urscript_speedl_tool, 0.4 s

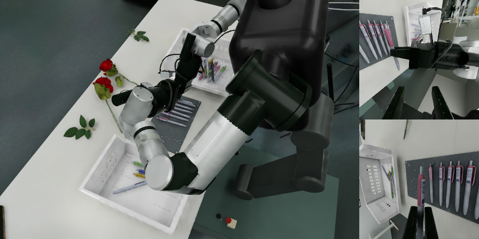R -7 872 684, -34 81 -47, 36 58 74, 10. L -11 749 613, 49 52 70, 20 -85 49, 45. Camera 1007, 0 84 55, 100 0 0

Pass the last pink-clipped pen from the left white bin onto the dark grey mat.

speedl(in_tool([0.025, 0.314, 0.073, -1.30, 0.20, -0.32]), a=5) # right
rq_move(255) # right
speedl(in_tool([0.000, 0.000, 0.000, 0.00, 0.00, 0.00]), a=5) # left
rq_move(120) # left
